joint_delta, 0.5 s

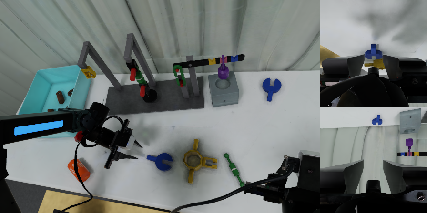R joints -19 43 24 -6 -10 -4, 297 -310 247, 89 -8 -46, 9 100 0, 33. L joints -6 124 68 -36 44 94, 334 109 47, -9 -70 -71, 99 -13 0, 38. Camera 165 -189 705, 45 32 -84, 20 -95 -26

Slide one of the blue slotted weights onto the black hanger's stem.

R500500500500500500501 L469524484573500454501
